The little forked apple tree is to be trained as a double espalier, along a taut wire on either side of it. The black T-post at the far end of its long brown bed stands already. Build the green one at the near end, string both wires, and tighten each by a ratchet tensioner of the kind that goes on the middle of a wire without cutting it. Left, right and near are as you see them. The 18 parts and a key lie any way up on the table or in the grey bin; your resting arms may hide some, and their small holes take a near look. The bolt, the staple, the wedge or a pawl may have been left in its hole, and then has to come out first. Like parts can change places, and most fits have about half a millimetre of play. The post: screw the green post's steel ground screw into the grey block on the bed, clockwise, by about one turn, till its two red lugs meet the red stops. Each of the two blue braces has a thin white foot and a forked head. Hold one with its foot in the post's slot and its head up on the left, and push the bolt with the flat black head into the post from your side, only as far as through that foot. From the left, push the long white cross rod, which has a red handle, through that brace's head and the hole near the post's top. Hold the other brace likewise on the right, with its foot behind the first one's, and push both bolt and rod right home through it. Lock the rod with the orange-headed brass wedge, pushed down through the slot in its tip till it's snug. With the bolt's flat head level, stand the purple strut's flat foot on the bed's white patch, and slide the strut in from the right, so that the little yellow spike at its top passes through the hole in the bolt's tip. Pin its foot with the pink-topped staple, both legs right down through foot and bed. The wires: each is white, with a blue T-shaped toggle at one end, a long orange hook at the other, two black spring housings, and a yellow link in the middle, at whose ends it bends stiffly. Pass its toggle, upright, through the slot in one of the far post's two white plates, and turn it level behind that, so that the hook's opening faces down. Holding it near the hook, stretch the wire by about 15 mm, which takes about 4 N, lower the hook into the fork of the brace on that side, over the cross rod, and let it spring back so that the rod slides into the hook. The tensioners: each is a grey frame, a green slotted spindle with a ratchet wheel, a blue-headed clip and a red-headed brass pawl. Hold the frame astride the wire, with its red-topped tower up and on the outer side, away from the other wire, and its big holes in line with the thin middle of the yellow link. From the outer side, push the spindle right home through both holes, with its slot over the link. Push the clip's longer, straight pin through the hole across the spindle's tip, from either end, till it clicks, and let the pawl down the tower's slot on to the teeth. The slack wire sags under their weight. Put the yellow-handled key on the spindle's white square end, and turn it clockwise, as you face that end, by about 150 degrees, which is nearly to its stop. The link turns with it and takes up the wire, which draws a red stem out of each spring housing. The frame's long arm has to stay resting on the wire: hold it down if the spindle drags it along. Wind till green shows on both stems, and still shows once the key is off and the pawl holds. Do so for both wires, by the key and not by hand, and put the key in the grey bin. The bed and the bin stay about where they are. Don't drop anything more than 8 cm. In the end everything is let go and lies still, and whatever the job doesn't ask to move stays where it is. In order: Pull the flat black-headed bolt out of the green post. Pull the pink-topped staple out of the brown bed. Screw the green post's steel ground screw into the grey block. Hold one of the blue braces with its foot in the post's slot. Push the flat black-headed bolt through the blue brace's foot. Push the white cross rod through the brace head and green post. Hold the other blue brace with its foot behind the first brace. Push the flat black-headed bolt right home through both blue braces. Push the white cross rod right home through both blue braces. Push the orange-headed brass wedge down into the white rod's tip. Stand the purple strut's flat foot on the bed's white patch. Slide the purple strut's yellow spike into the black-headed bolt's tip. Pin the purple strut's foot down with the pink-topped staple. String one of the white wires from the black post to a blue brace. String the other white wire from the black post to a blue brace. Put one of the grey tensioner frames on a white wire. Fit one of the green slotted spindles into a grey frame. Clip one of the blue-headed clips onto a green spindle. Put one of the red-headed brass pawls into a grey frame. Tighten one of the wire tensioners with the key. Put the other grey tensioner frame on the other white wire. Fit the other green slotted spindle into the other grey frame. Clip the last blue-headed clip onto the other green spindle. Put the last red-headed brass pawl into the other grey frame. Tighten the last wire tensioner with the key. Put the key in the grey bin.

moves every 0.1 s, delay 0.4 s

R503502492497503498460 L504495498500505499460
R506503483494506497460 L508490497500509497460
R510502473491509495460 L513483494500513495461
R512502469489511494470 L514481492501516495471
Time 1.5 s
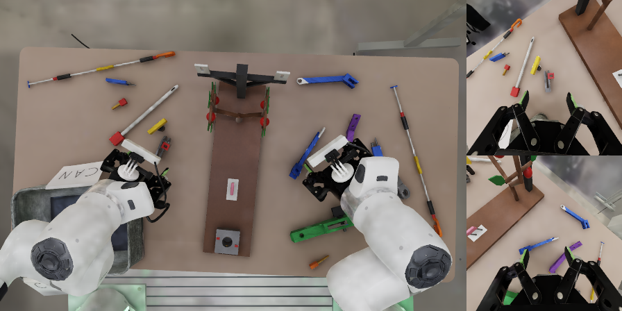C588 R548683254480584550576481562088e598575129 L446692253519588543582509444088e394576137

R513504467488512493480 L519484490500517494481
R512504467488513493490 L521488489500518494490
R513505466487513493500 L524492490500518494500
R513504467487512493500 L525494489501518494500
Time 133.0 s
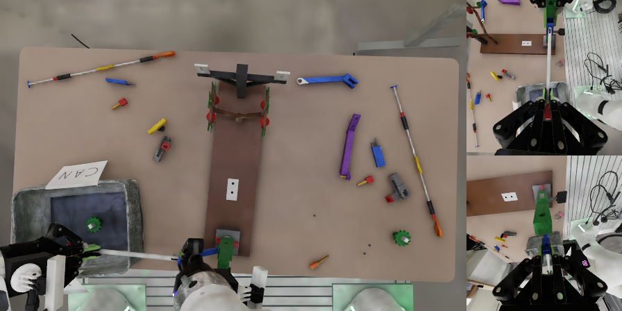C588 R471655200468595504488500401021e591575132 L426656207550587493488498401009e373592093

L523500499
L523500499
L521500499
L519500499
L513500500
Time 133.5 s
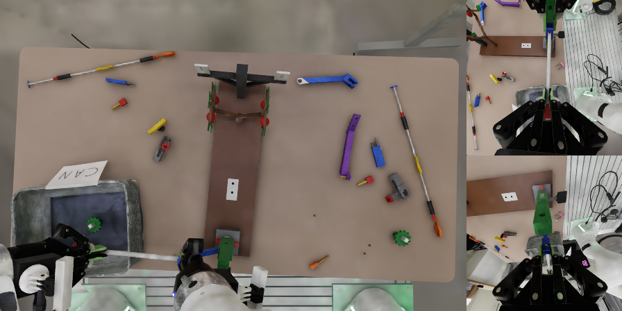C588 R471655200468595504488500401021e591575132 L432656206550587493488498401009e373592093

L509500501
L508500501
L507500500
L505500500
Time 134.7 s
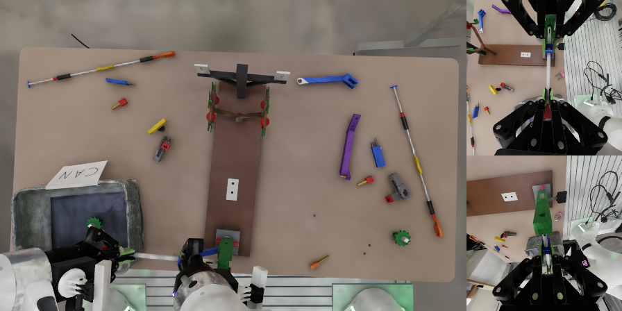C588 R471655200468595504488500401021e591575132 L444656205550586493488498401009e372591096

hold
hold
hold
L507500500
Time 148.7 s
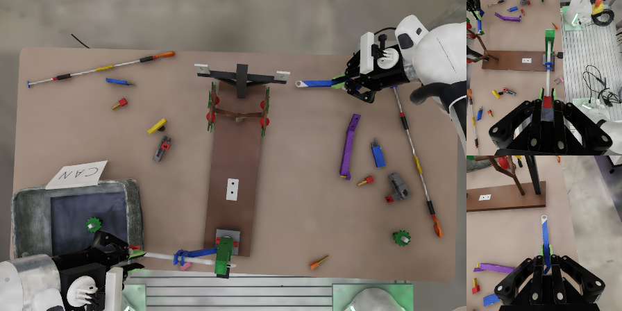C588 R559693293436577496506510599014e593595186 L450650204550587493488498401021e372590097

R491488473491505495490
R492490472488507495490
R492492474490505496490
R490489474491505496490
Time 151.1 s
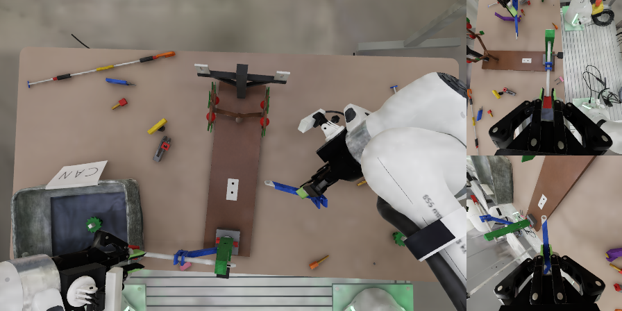C588 R533671227451572451562568539014e594578154 L450650204550587493488498401021e372590097

R489494473490506496490
R488495470489507496490
R489496472491505497490
R488495473491505496490
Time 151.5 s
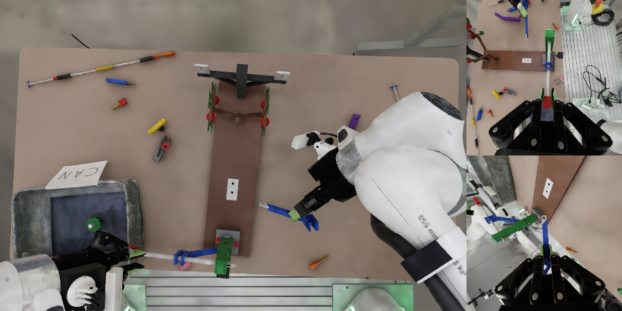C588 R528669215451566444569569521014e595577149 L450650204550587493488498401021e372590097

R487494476490506496490
R488496476491506497490
R493498486495504498490
R493498491497503499490
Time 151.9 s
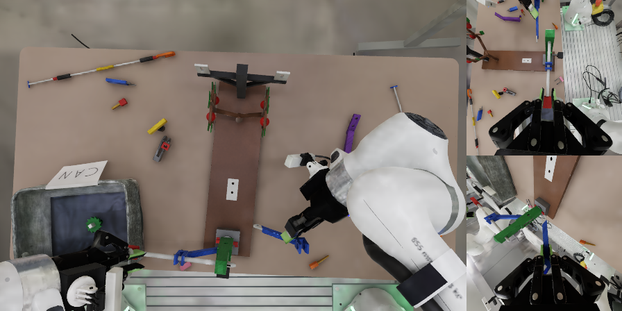C588 R524667205450561439574567507014e596576145 L450650204550587493488498401021e372590097

R491498491497502499490
R489499489496502499490
R491499492497502499490
R493499495
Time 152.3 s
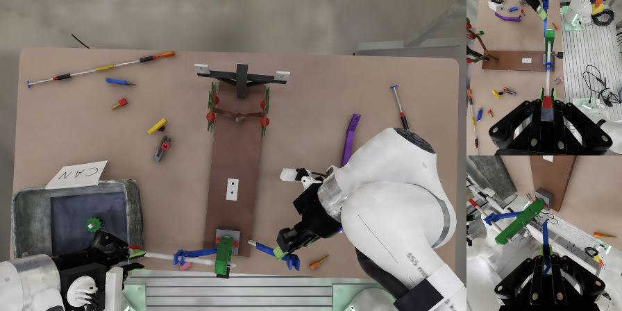C588 R520666199448557436576565496014e597576143 L450650204550587493488498401021e372590097

R496499496499501500490
R495500498
R494500500
R491501501
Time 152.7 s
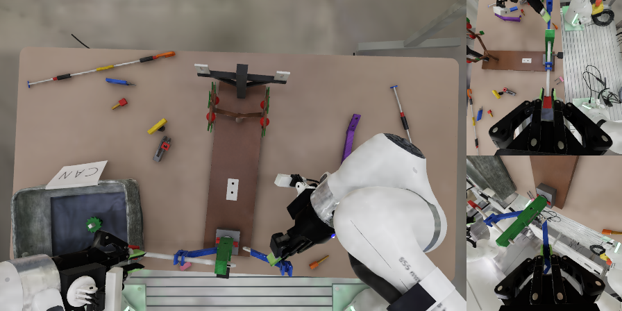C588 R516665196448555435576564492014e596576143 L450650204550587493488498401021e372590097

R491501501
R495501501
hold
hold
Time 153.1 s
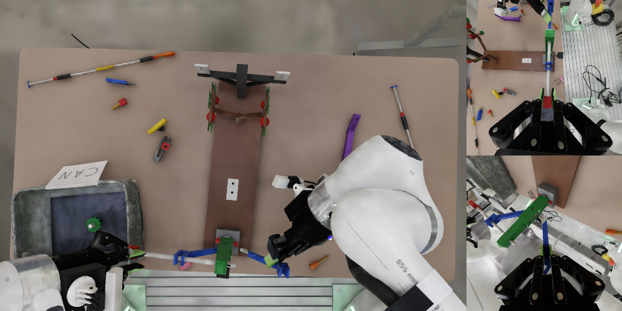C588 R514665195447554435576564492014e596576143 L450650204550587493488498401021e372590097

hold
R495500500
R492500499501500500490
R489501499
R489502500
R492502503
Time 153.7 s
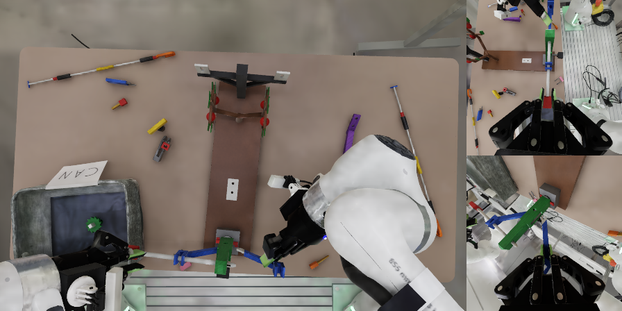C588 R513665195447554435576564491014e595576143 L450650204550587493488498401021e372590097

R495501505
R494500503
R493501501
R492502500
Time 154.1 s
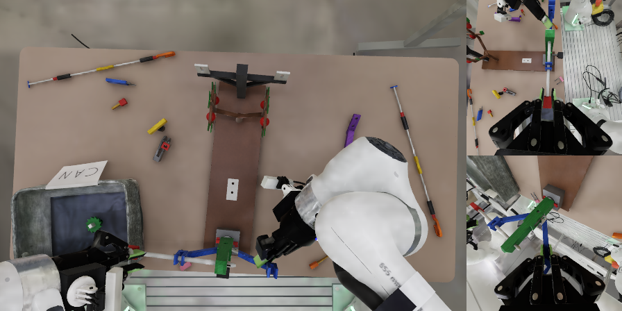C588 R509666195447555435577564492014e594576144 L450650204550587493488498401021e372590097

R492502501
R492500501
R493500501
R495501500
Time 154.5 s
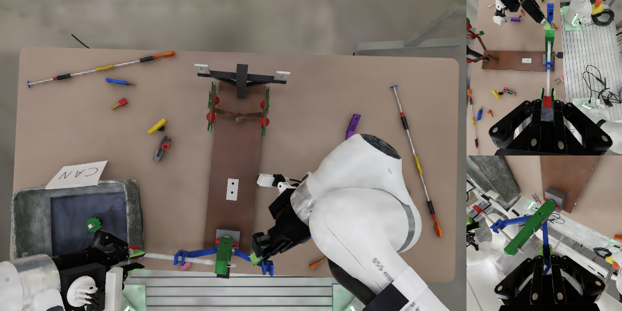C588 R507666196447555435577564492014e593576146 L450650204550587493488498401021e372590097

R498501500
hold
hold
hold
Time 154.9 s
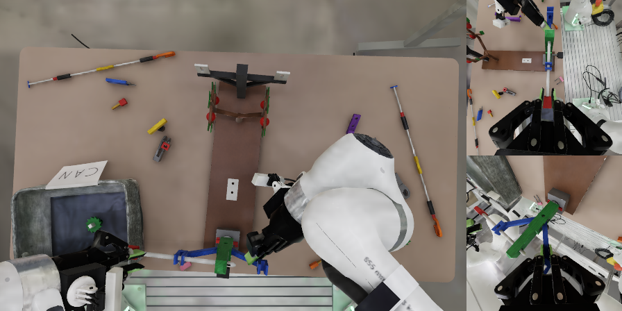C588 R505666197448555435577564492014e592576147 L450650204550587493488498401021e372590097

L498496500500501501523
L496491501501501501523
L495486501506504505521
L494485501510506508512
L497485499512507511500
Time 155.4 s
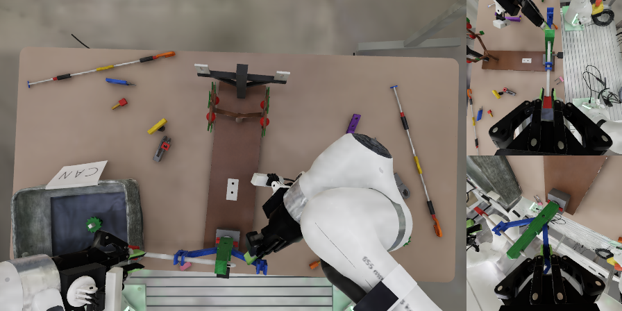C588 R505666197448555435577564492014e592576147 L450650204549587493488499401023e372590096

L499485499512508511500
L504492496512508511500
L508498493513508511500
L509505492513508511500
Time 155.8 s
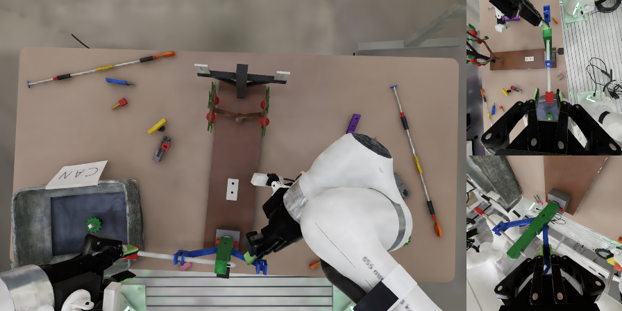C588 R505666197447555435577564492014e592576147 L448644204541591501480510403044e372592094

L509508493513507511500
L509510493513507510500
L510510493514508510500
L508511492513508510500
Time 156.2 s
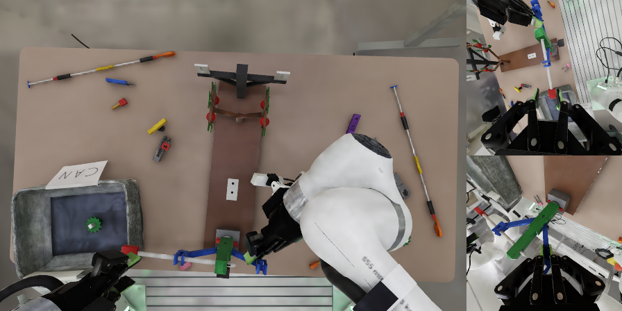C588 R505666197447555435577564492014e592576147 L451642202527595515465524410044e371595090

L508511493513507511500
L509511494513507511500
L509510494513508511500
L509510493513508510500
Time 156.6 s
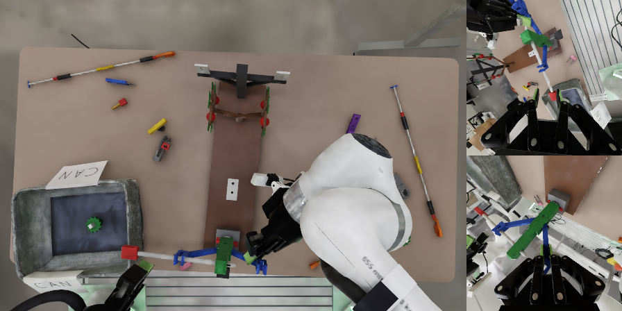C588 R505666197447555435577564492014e592576147 L454646198516594531450535421044e370600084

L508511493513508510500
L508512493513508510500
L508511494513507511500
L509510494513507510500
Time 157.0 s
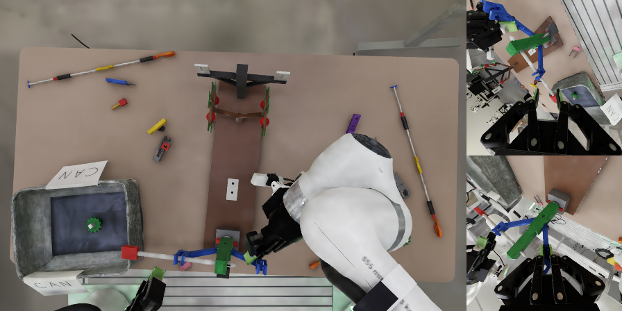C588 R505666197447555435577564492014e592576147 L458650195507588547435540435044e368605080

L509510493514508510500
L509511493514508510500
L508511493513507510500
L509510493513507511500
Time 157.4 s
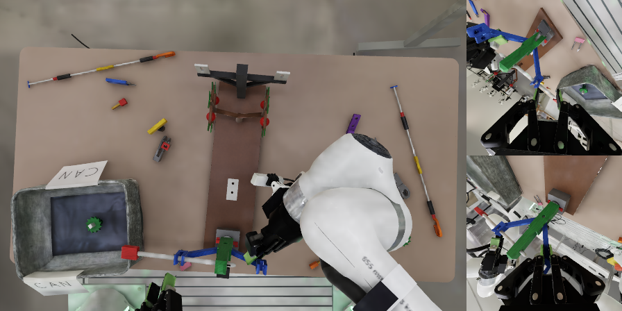C588 R505666197447555435577564492014e592576147 L462654192500576565421540454044e365611077

L509510494513508511500
L509511493513508510500
L509511493513508510500
L509510493513508510500
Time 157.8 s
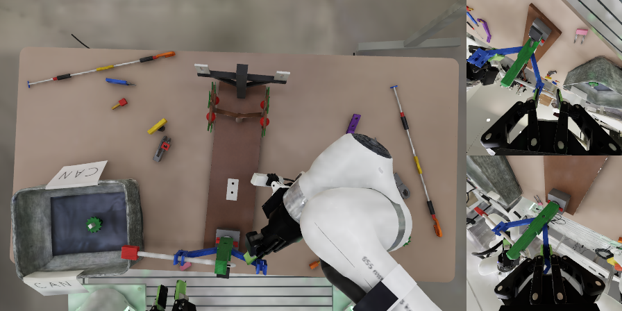C588 R505666197447555435577564492014e592576147 L465658189499563577412536469044e364615075

L509510493514508510500
L509510493513508510500e500505497
L509510493513508510500e501504497
L510511492513508510500
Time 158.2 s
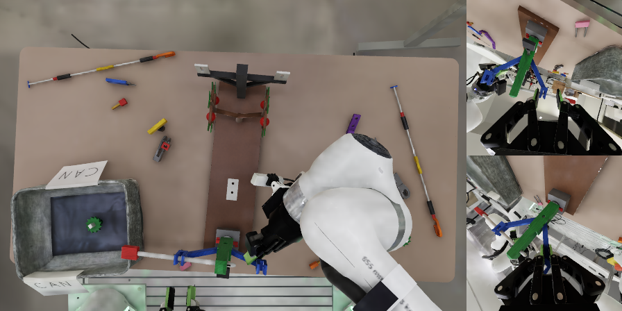C588 R505666197447555435577564492014e592576147 L469662186501547588404526487044e363618073

L510513493513508510500
L513516490511507509500
L517518488509505507500
L521522485504502504500
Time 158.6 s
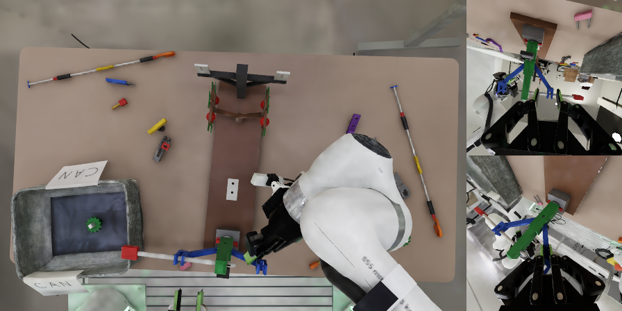C588 R505666197447555435577564492014e592576147 L473666182507527596401511505044e363622070

L520524486e530490494
L516521489e527488497
L511514492
L509511496
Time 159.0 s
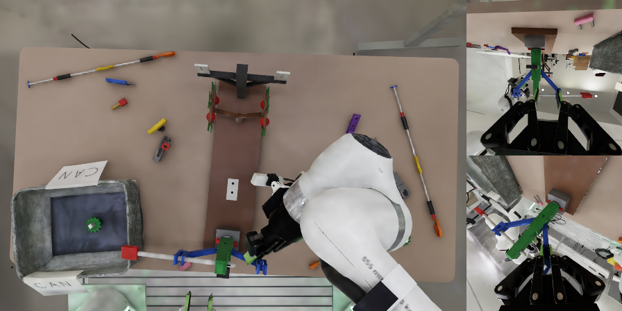C588 R505666197447555435577564492014e592576147 L479672177513516598401502513044e367624068

L508512498
L509512500
L508511500
L506509500
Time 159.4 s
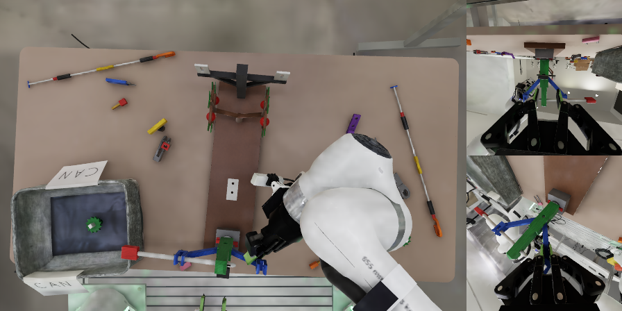C588 R505666197447555435577564492014e592576147 L484679173512517598401502512044e376622066

L503507502
L501505505
L501503507
L502503506
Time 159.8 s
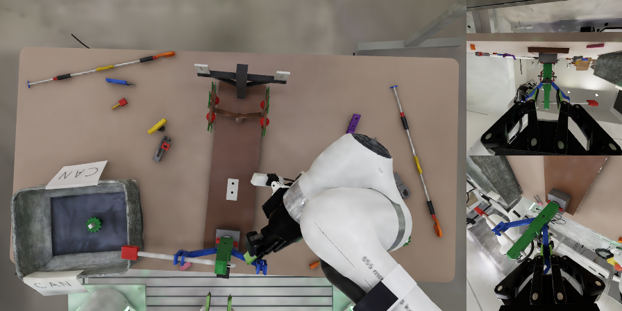C588 R505666197447555435577564492014e592576147 L487682173512517598401502512044e380623064

L502502503e505496501
Le503496502
L500502500
hold
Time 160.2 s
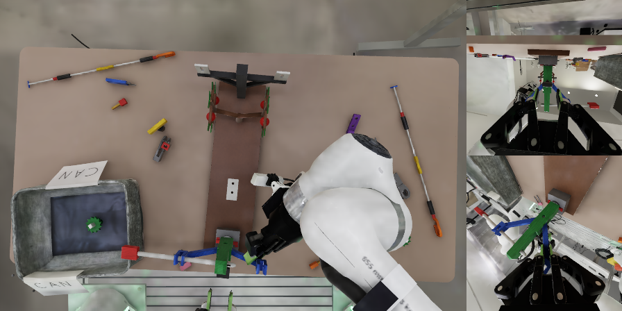C588 R505666197447555435577564492014e592576147 L487683175511517598401502511044e382623064

hold
hold
hold
hold
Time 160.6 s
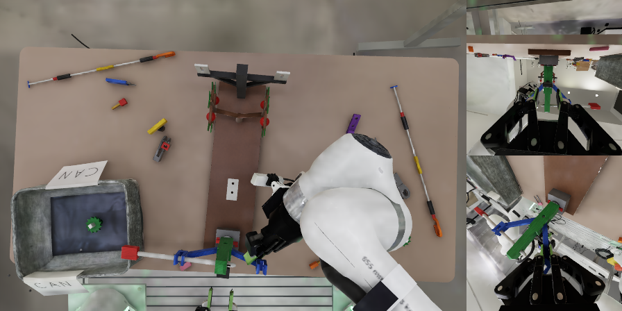C588 R505666197447555435577564492014e592576147 L487683176512517598401502512044e383623064

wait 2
L501502507
L502503514
L502503514
L502502512
L502500507500500499500
L501500508
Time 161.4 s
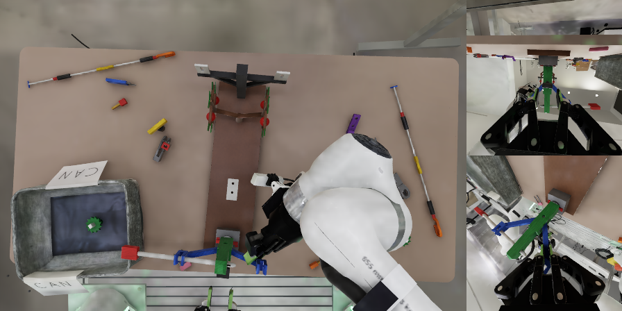C588 R505666197447555435577564492014e592576147 L487684179511518598401501511044e385623064

L501501509
L502501509
L501500505
L501500504e504498501
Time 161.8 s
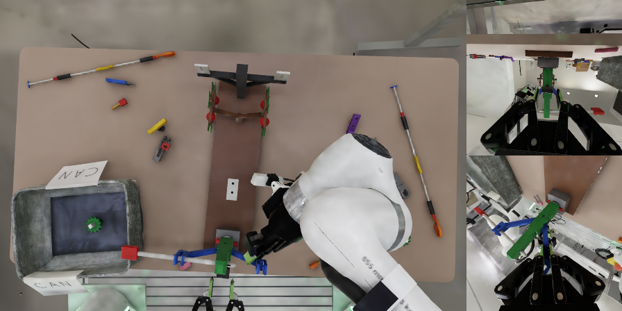C588 R505666197447555435577564492014e592576147 L488685182510518598401502510044e389624063

L500500505e505498501
L500501505
L500501504499500500460
L501499501500501500460
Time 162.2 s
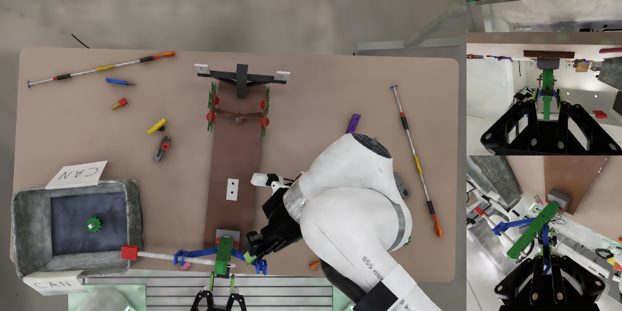C588 R505666197447555435577564492014e592576147 L488685184511518598401502510044e392624062

L501499499500501500460
L500499500500501500468
L500499500500500500470
L500499500500500500470
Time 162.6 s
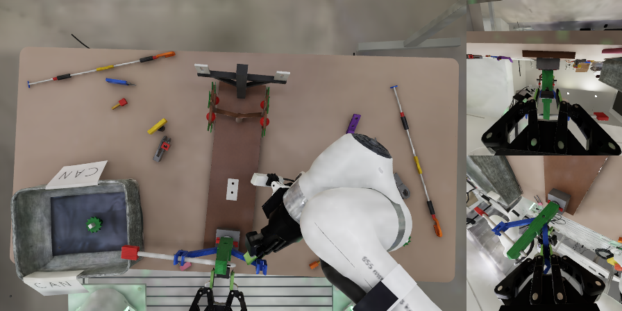C588 R505666197447555435577564492014e592576147 L488685186511518598401502510032e393624063

L500499500500500500470
hold
hold
hold
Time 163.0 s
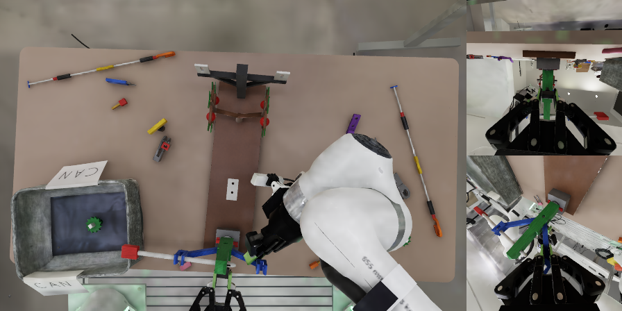C588 R505666197447555435577564492014e592576147 L488685186511518598401502511030e393623063

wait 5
L500499500496500500490
L500498501492501501490
L499499503493500501490
L499501505497500501490
L501502505
L501502507
L501502505
L501501503
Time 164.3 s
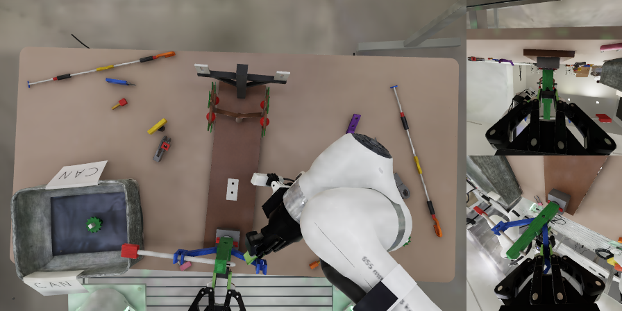C588 R505666197447555435577564492014e592576147 L488684187511526596401501511030e393619065

L500501503
L500501503
L500501503
L500501503
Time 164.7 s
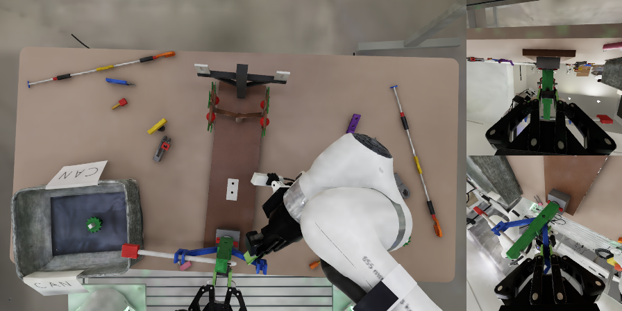C588 R505666196448555435577564492014e592576147 L489684188512525596401501512030e394619065

L500501502
L500501502
L500501502
L500501502
L500501502
L500501502
L500501502
L500502502
L500502502
L500502502
L499501502
L500501502
L500500502
L500501502
L501501502
L500502502
L500503502e505494503
L499502502e504493504
L499502502
L499501502
L499500502
hold
L500500500
L501500500
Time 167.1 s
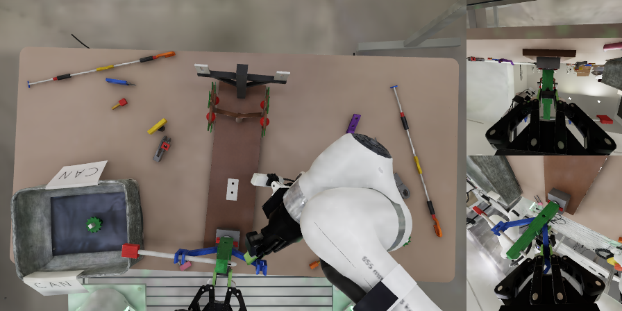C588 R504666196447555435577564492014e592576147 L489684188512525596401501512030e394618065

L502501500
L502502500
L502502499
L501502499e502494504
L500501499e500493504
hold
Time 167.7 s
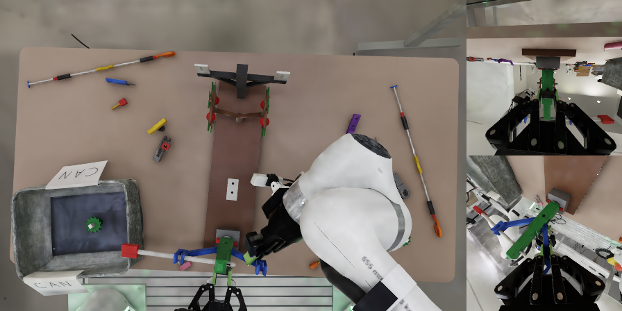C588 R504666196447555435576564492014e592576147 L489684188511525596401501511030e395618066

hold
L500502498
L500502498
hold
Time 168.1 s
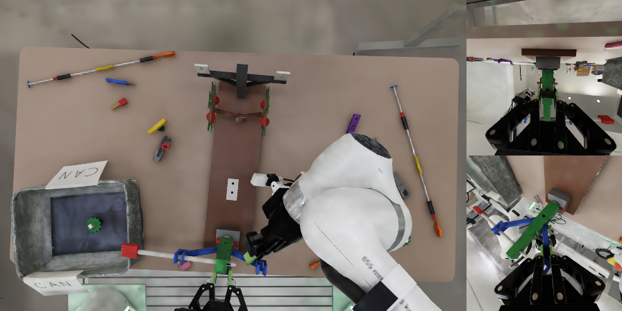C588 R504666196447555435577564492014e592576147 L489684189511525596401501511030e395617066

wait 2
L500501502
L500501506
L501501508
L501501511
L500501510
R499500498 L500501511
R499500498 L499501512
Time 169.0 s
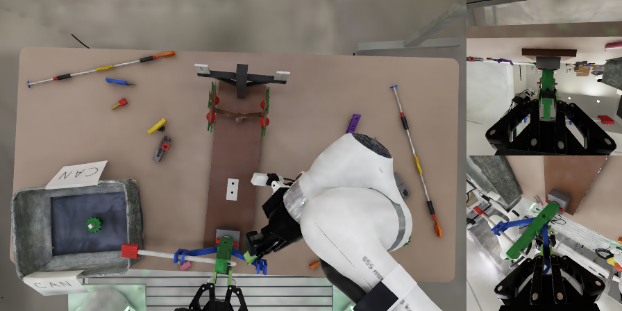C588 R505666197447555435577564492014e592576147 L489684189512525596401501512030e396617066

R499500498 L499501513
L499501513e513498502
L500500508e509497503
L499500505
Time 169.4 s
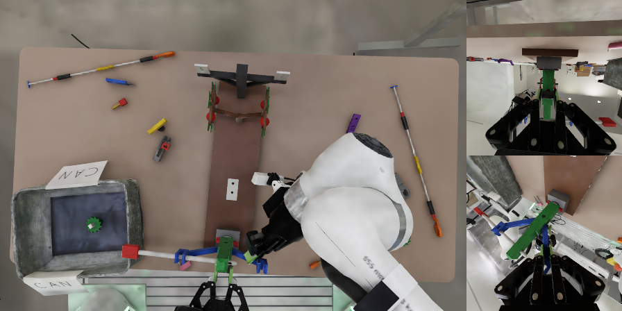C588 R505666197447555435577564492014e592576147 L489684190512525596401501512030e397617066

L499500505
L499500504
L499500504
L499500504
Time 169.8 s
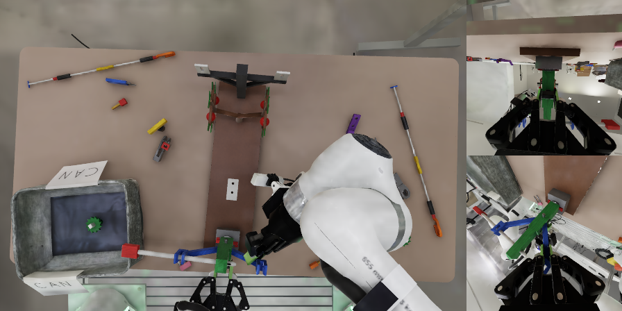C588 R505666196448555435577564492014e592576147 L489685192512525596401501512030e399617066

L499500504
L499500504
L499500503
L499500502
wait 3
L499500501500500500514
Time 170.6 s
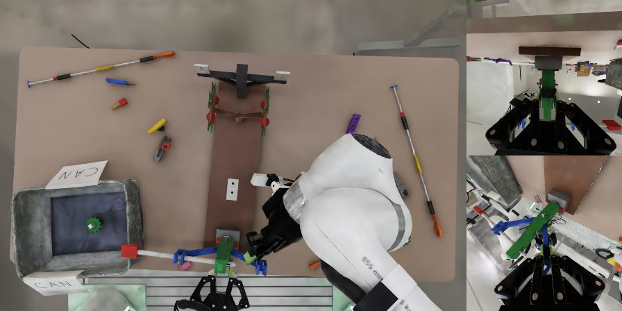C588 R504666196447555435577564492014e592576147 L489685193512525596401501512030e400617066

L499500501500500500513
L499500501500500500513
L501499499500500499507
L502499498
L501499498
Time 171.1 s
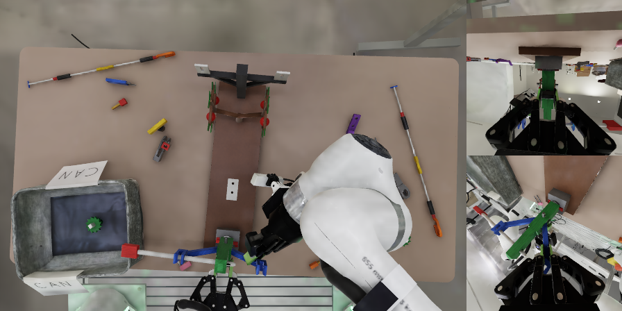C588 R504666196447555435577564492014e592576147 L489685193511525596401501511036e400617066

hold
hold
hold
hold
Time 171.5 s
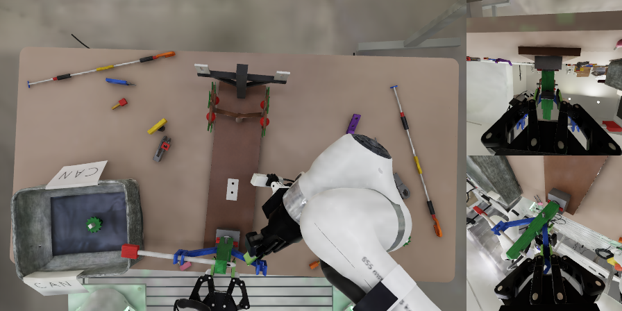C588 R504666196447555435577564492014e592576147 L489685193511525596401502511043e400617066

hold
L500498495
L499497489
L498496482
L497495479500500501500
L496495484
L495495489498500500500
L489493496493496495500e483479515
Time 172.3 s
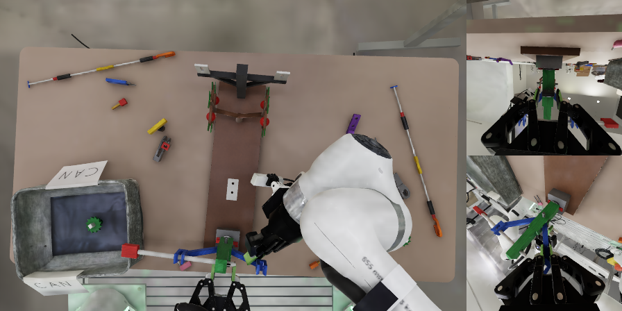C588 R505666196447555435577564492014e592576147 L489684189512525596401502512043e396616067

L483491499488493491500e478472521
L481490501485492490500
L481489501486492490500
L480488503487492490500
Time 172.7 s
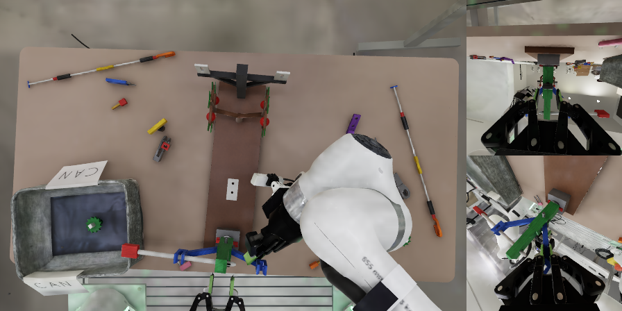C588 R505666196447555435577564492014e592576147 L487681184511527596401505510043e387611070

L481489502487492490500
L481489503486492489500
L481488503487492489500
L481488503487493489500
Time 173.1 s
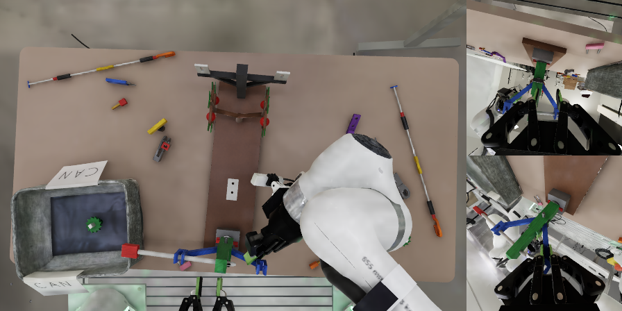C588 R505666197447555435577564492014e592576147 L479677185504545589402521494043e378603078

L481489503487493489500e470501514
L481489504487493489500e472501514
L482489504486493490500
L482488503486492489500
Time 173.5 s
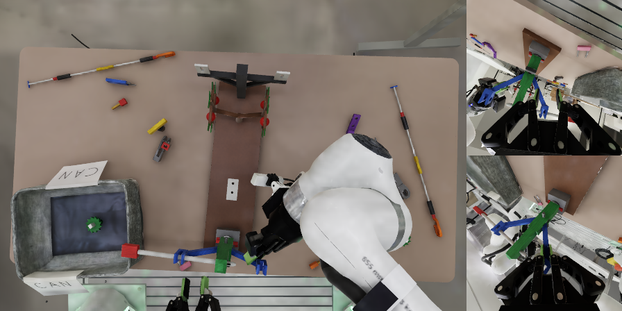C588 R505666197447555435577564492014e592576147 L472672187502562579409533476043e367601085

L482488504487492489500
L482488503487493489500
L482489503487493489500
L482488503487493489500
